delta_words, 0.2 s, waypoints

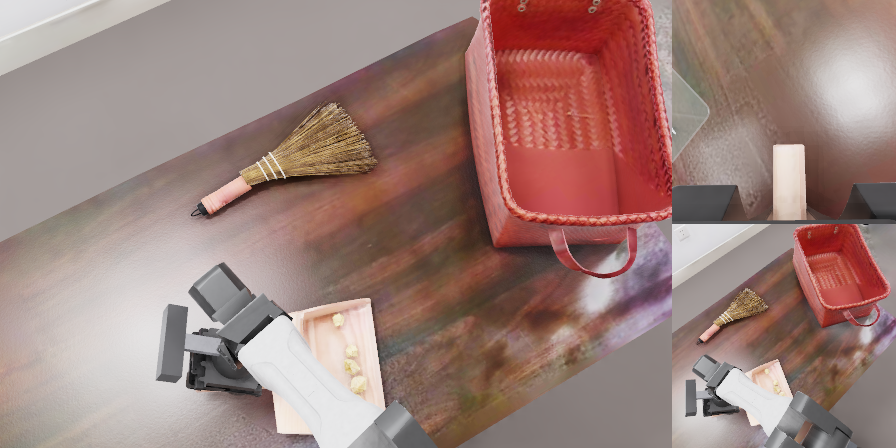R -136 974 103, -46 86 -21, -3 22 97, 22. Camera 1005, 0 94 33, 100 0 0

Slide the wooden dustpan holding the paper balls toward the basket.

R right 24 up 23 away 32 tipaway 2 ccw 2 tipleft 4 close 22
